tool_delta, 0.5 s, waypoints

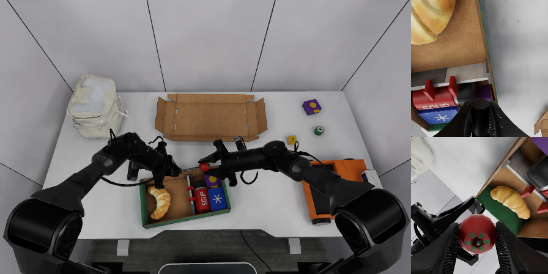R 3 704 290, -83 55 9, 35 64 -68, 32. L -98 748 290, 47 88 3, -2 -3 100, 15. Camera 856, 0 87 49, 100 0 0

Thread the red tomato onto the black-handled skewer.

R495502510499498500494 L492495501502498501485
